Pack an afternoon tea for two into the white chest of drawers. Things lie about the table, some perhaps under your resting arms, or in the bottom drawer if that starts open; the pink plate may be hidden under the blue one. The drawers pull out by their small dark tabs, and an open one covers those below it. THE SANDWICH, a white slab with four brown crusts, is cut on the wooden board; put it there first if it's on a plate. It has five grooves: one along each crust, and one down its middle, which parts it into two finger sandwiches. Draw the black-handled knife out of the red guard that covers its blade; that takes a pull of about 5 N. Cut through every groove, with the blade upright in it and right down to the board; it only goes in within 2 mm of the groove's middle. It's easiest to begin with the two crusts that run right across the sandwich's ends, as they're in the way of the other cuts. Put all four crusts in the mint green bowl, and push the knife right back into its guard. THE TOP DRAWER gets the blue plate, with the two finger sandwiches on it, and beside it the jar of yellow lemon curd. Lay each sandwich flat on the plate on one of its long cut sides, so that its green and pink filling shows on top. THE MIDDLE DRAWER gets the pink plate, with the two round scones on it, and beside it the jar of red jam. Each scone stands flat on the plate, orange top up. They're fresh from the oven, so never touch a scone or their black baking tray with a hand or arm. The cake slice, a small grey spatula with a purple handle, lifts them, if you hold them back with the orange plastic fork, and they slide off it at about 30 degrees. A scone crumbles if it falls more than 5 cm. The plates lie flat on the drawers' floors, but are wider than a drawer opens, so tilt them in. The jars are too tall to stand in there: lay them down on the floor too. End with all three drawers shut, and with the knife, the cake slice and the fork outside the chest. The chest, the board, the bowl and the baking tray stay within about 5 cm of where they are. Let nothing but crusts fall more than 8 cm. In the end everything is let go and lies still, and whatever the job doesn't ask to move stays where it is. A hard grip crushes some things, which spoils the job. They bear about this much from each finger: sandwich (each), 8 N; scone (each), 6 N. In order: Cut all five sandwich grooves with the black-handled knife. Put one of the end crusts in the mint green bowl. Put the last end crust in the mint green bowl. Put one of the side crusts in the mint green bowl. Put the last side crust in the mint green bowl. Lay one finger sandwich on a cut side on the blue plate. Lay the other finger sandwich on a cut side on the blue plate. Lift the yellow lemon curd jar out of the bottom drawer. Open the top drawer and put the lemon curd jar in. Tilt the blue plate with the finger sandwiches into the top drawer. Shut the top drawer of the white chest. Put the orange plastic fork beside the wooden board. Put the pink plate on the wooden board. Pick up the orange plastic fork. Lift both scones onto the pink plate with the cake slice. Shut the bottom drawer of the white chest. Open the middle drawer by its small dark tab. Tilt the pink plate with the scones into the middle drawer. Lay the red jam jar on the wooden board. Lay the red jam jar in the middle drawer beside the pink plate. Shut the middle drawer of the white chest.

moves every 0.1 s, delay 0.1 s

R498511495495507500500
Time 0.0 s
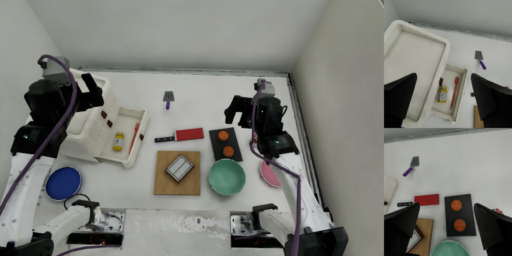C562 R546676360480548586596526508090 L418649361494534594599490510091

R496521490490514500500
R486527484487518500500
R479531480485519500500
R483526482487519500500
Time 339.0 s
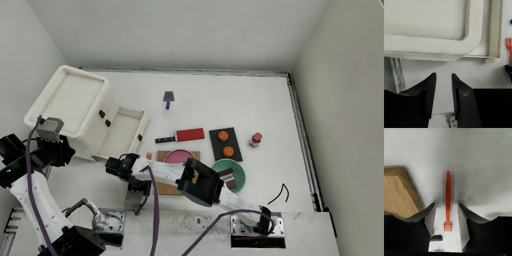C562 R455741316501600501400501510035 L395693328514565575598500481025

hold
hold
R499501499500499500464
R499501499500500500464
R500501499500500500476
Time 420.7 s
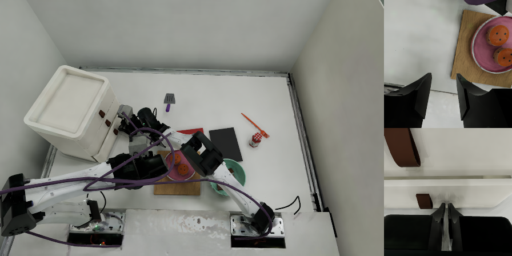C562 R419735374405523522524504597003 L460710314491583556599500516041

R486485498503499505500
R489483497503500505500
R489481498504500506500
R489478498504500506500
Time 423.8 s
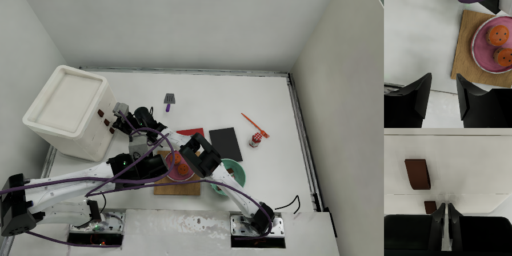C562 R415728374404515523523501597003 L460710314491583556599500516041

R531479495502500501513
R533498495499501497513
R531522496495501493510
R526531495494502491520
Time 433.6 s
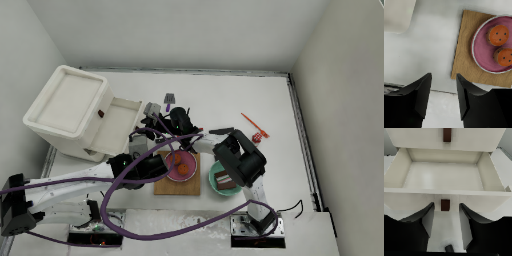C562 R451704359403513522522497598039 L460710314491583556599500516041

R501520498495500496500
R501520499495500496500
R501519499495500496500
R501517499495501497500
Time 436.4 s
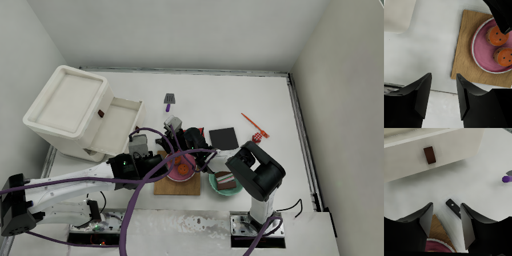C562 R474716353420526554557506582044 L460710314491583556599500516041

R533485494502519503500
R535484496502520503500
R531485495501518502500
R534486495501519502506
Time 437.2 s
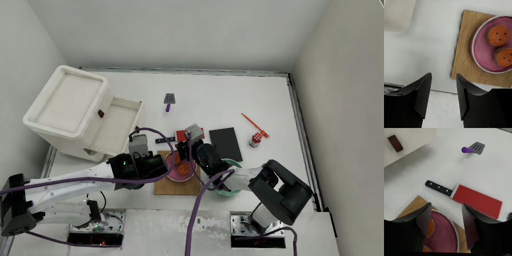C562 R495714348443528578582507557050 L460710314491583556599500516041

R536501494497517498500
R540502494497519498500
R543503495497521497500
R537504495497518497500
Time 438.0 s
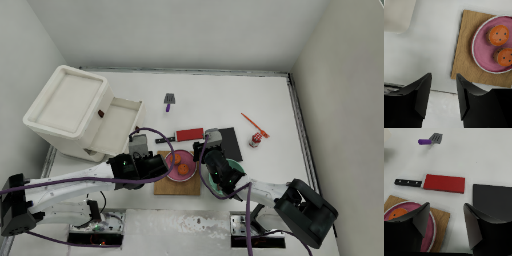C562 R514713345470532590596507529055 L460710314491583556599500516041

R547505498496521497500
R552506499496523497500 L514498505500499501500
R551505500497523497500 L528495510499498502500
R545506500497521497500 L537493514499497502500
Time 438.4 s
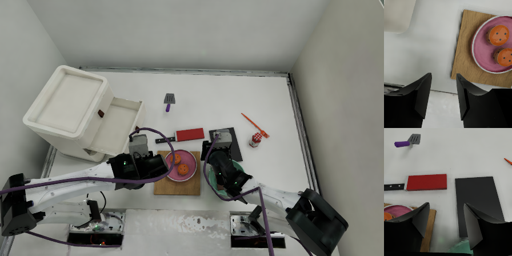C562 R526712345488534593599508510056 L461710314490583555599501516041

R545508501497520497506 L544491516500496500492
R546507502497521497506 L542491515500496500492
R543504503497519498500 L537492512500497500493
R542507504497519497500 L538496512500497501494
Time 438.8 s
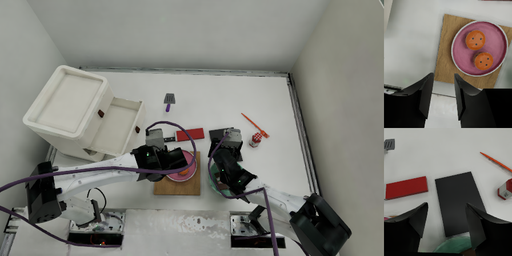C562 R537713346505536593599507492062 L475708319489583554598501518033

R542509505496520497500 L538500511500497501495
R539509506496519497500 L536500511500497501500
R540510507496519497500 L538504511501496501495
R540507509498519497500 L538506511501496501495
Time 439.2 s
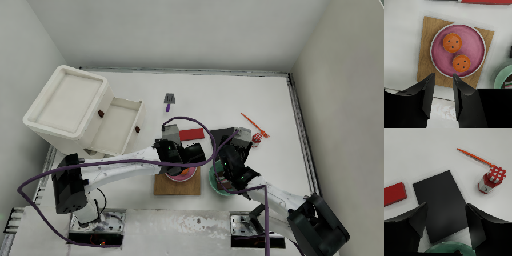C562 R548717347521539590597505475062 L487709323488583554598501520028

R537502510499518498500 L536506510501496501500
R535499513501518499506 L536510510501497501495
R532496515503517500506 L534511510502497501495
R531495516503517500505 L533511510502497500500
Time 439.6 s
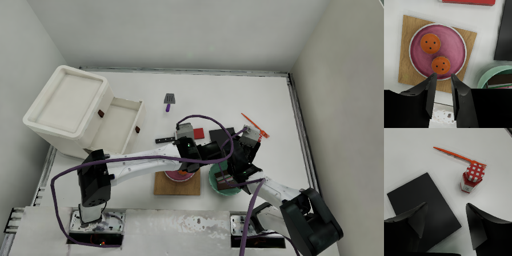C562 R559720349536542583591502459065 L499711326487584553598501522022

R524493514504513500500 L525510508502498500500
R520495513504511500500 L515510507
R517497512504508500500 L507508507
R517501511503508499500 L507508508502498500500
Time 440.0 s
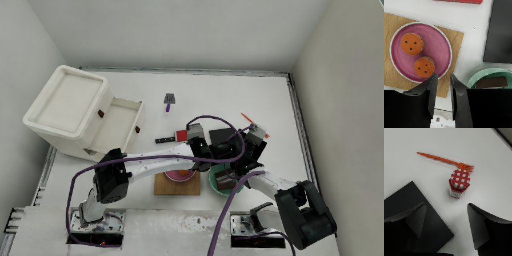C562 R566722351545543578586502449068 L507715328487584553597501523020

R515500510503507499500 L507508509502498500500
R512499509503505499500 L508507509502498499500
R511497508503505499500 L508506510503498499500
R511498508502504499500 L508504510503498499500
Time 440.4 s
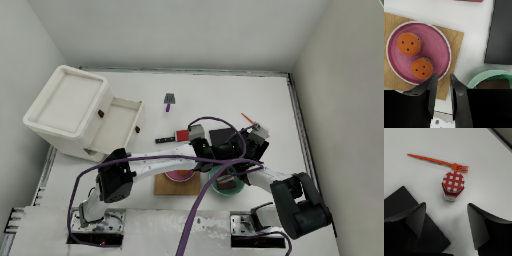C562 R569725352550543575583502445068 L507718328486584553597502523020

R510500506501504498500 L508504510503498499500
R510500506501504498500 L507505511503497499500
R507499506501503499500 L506504510503498499500
R506496506502502499500 L505502509503498499500
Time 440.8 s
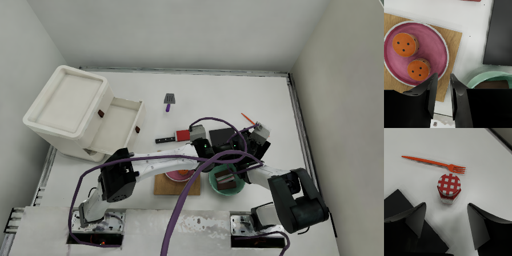C562 R572727352552543574582501442068 L509720328486584553597502523020

R505494506502502499500 L505500508503498499500
R503494505 L504500508503498499500
R503495505 L504500508503498499500
R503495505 L503500508502498499500
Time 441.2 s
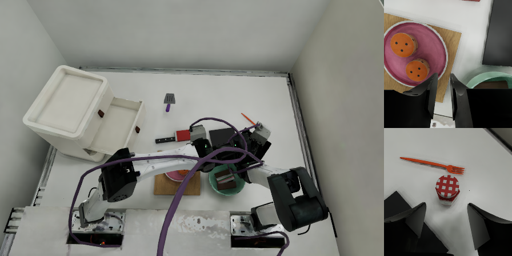C562 R572727353552543573581502441068 L509720328486584553597502523020

R502495505 L503500507
R502495504 L501499506
R501496502 L499499505
R501498500 L498499504
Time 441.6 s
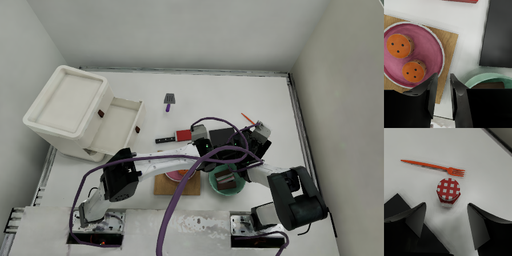C562 R573726354553542574581502441068 L510720329486583554597500524020

R502499499 L498499503
L499500501
hold
hold
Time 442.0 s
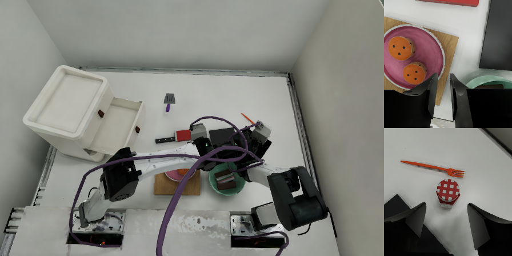C562 R573726354553542574581501441068 L510720330486583554597500525020

hold
R503502502502506500500 L502512503501501499500
R505505503504511501500 L503523507
R505505503504511501500 L502524506
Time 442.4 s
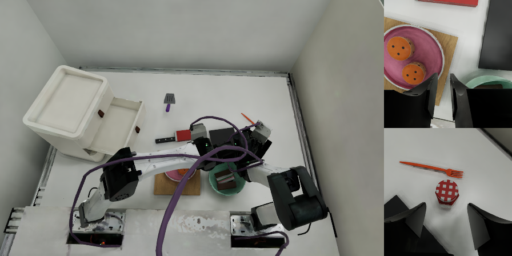C562 R574726354555541572579501439068 L511720331487583555597499525020

R504510507504510502500 L496526504
R504511511504508502500 L492523502499501503500
R502510512504506502500 L492517500499502503500
R501511511503503502500 L492516500499502503500
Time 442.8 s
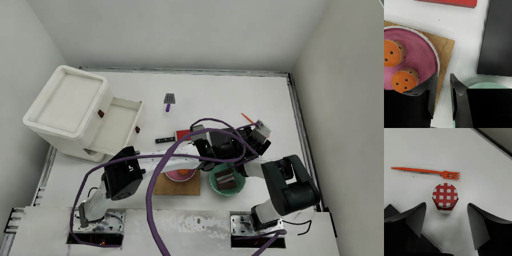C562 R575729356562540568574501432068 L511726333488582555596497526020

R501508510503501502500 L493516501499502503500
R501506509503500502500 L492516500498502504500
R501507506 L492514500498502504500
R500507504500499502500 L492513499498503505500
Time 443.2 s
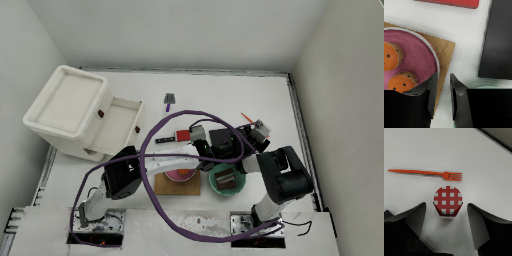C562 R576732359563539567572502431068 L511728334488582556596496527020

R500509501 L492513498498503505500
R501512499497499501500 L491513497498503505500
R500514499496499501500 L491513497498502505500
R499513499496498501500 L491512497498502505500
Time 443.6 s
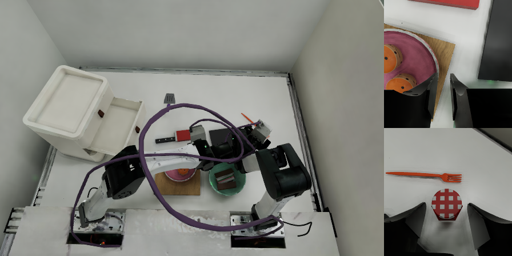C562 R577733359564539566571503430068 L511729334488582556596496527020

R498509500497498501500 L491511498498502505500
R497506501 L491510497498502504500
R496504501 L492508498498502504500
R496504501 L492508497498502504500
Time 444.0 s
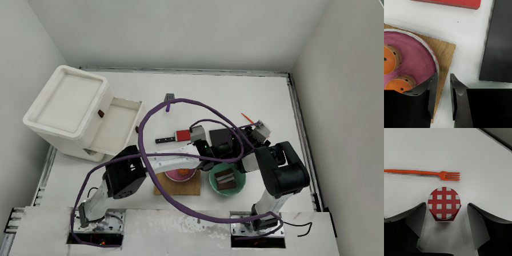C562 R578734359565540565571501429068 L511730334488582556596496527020

R497505501 L492508497498502504500
R497505501 L492508497498502504500
R497504500 L492507497498502504500
R498502500 L492506496498501504500
L492505496498501503500
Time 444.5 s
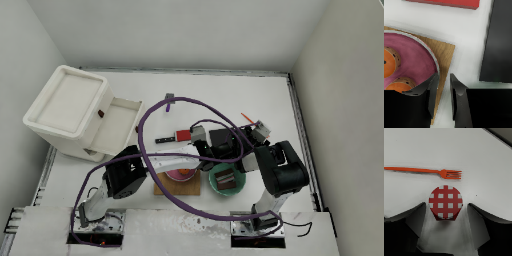C562 R578735359564541565572501430068 L511730335488582556597496525019

L492505496498500503500
L492505496498500503500
L492504496497500504500
L495502497498500503500
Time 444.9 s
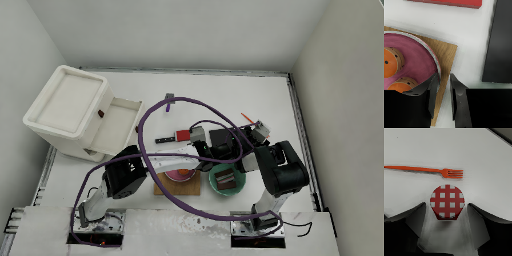C562 R577736359563541566572501431068 L509732334487582556597499525019

L504496499
L505496499
L505496500
L507496500
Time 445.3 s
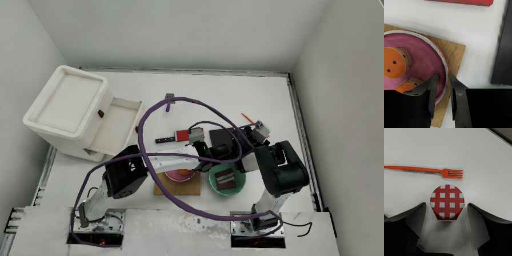C562 R577736359563541566572501431068 L507733334484582555597502525019

L508496501500500497500
L508496501500500496500
L506497501500500497500
L504498500
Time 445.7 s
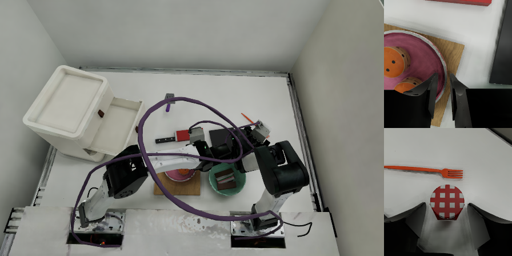C562 R577736359563541566572501431068 L508733334484583554597502525019

L504498501
L504498501
L503498501
L503498501
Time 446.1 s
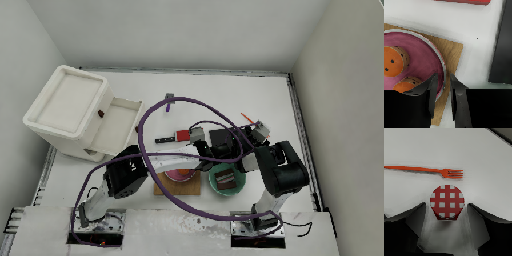C562 R577736359563541566572501431068 L508732334485583554597502525019

L502499501
L502499500
hold
hold
hold
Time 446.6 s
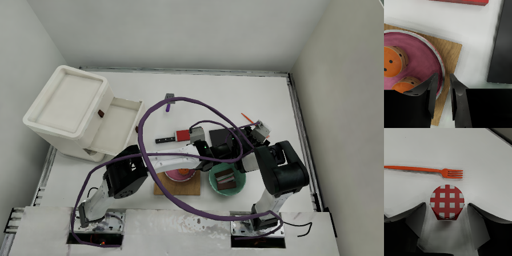C562 R577736359563541566572501431068 L509732334485583554597501525019

R500500500500500500461 L500499500501500499481
R500500500500500500461 L500499500501500499481
R500500500500500500471 L499499500501500500488
R500500499500500500487 L498499500
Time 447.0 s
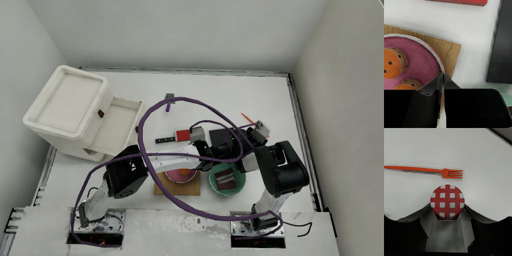C562 R577736359563541566572501431043 L509732334486583554597501525004

R500500499500500500487 L497499500
R500500500500500500487 L497499500
R502493493496501499490 L496485499
R503486486492501498490 L494470498500501501497
R505481480488501498490 L492457498
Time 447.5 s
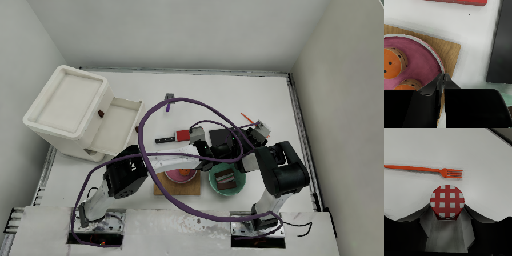C562 R577736359563542566572501431043 L509732334486583554597501525004

R498470480487501500490 L492441501500504500497
R491465481486500503490 L493429504501506497497
R474463482484499508490 L485425506501510497497
R460465480481498513490 L474428508500513499497
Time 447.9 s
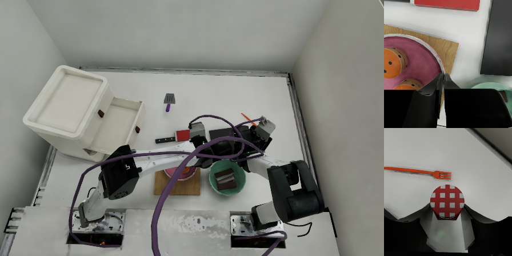C562 R578724354564547561571495430043 L509720334489583555597498522004

R453481476477496514490 L470434510500514501497
R457495472474497512490 L472441511500515501497
R464504468473498510490 L476447508500515502497
R476509473478499507490 L484463504500512502497
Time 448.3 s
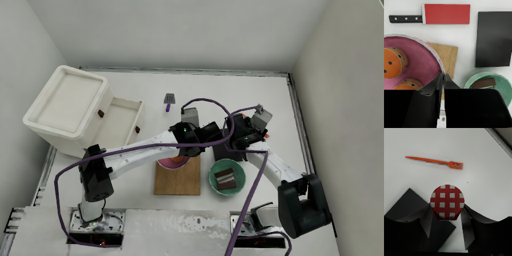C562 R565713352554561558575496434043 L503702337497582557599494513004

R471505478480498508490 L483463506500514501497
R466501481482498509490 L478461509501516499497
R462497486484497510490 L477460511501516498497
R457497486483497511490 L471459516503519496497
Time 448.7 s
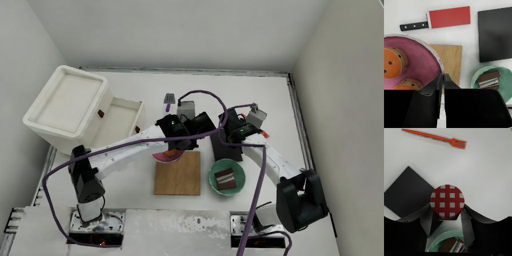C562 R558712348547574548577491437043 L497694339503583556600496502004

R458502482481497512490 L470465517504522496497
R461504481481498510490 L475475515504522497497
R457506478479497511490 L475480518505523496497
R454507476477497512490 L477484519505524495497
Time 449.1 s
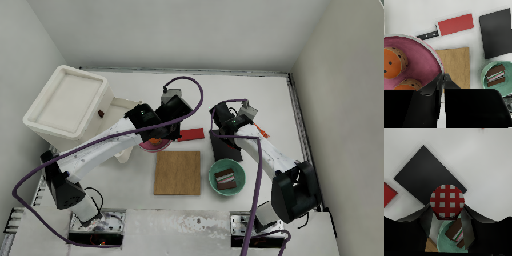C562 R546711346537584541581493441043 L486684344513582556599492488004

R461507478480497511490 L483488516505521495497
R459508477479497511490 L482489517505520495497
R457509474478497511490 L484489516506521495497
R461507478481497510490 L489491513505518495497
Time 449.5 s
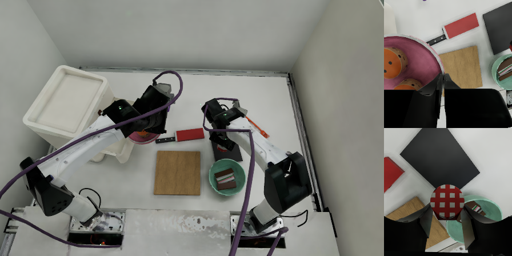C562 R536712343526592529584493446043 L477684348522582553596490474004

R457510477479497511490 L485491515506517495497
R457510474478497511490 L485490515506518495497
R462508477480497509490 L489490513506516495497
R458509475478496510490 L487489515507515495497
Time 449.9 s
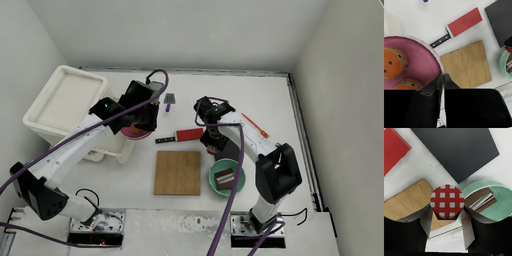C562 R525714340515598516587495450043 L469684350529582549593489464004

R456509472476496511490 L489489515507516495497
R462507474479497509490 L493489513507514495497
R459507471477497510490 L491489515507513495497
R457506468475496511490 L491490514507513495497
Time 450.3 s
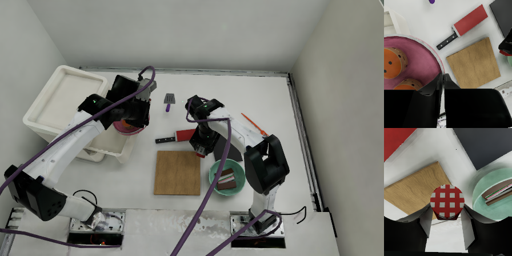C562 R515716338506600504589497454043 L463685353533582547590488457004

R463502472478497509490 L495491512507511495497
R460503471476496510490 L493492513507510495497
R459502467474495510490 L494494512507510495497
R465500470477496508490 L497492511507509495497
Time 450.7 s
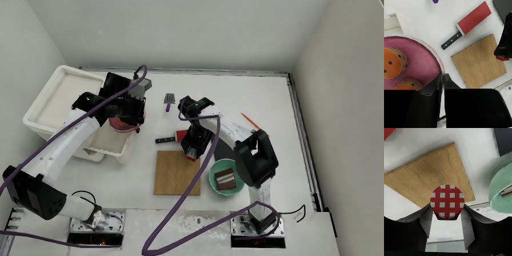C562 R504719334496599488591499457043 L458686355537582544587487452004

R464502472478495509490 L498492512507508496497
R468501473480496508490 L501492511507507496497
R468500476481496508490 L502493511507507496497
R471500478483496507490 L501494511506506496497
